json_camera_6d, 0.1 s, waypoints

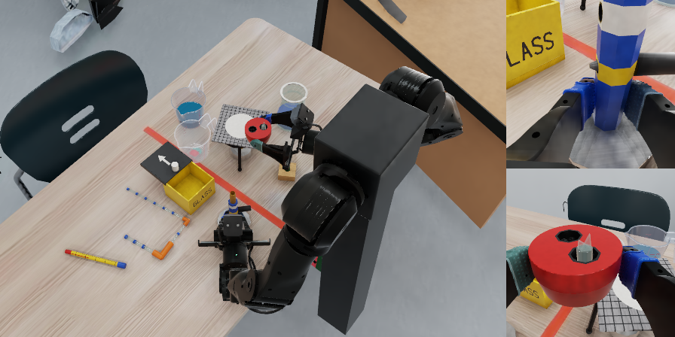R 14 -85 1277, -97 -17 17, 24 -81 54, 62. L -47 113 1338, -2 -70 71, 100 -1 2, 22. Camera 1206, 1 -56 -83
{"right": {"position": [0.014, -0.085, 1.277], "rotation": [-0.049, -0.560, -0.827, 0.240, -0.810, 0.535], "gripper": 0.062}, "left": {"position": [-0.047, 0.113, 1.338], "rotation": [0.001, -0.713, -0.701, 1.000, -0.014, 0.017], "gripper": 0.022}}

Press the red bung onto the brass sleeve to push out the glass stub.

{"right": {"position": [0.025, -0.091, 1.290], "rotation": [-0.060, -0.556, -0.829, 0.230, -0.816, 0.531], "gripper": 0.021}, "left": {"position": [-0.041, 0.124, 1.343], "rotation": [-0.006, -0.746, -0.666, 1.000, -0.011, 0.004], "gripper": 0.000}}
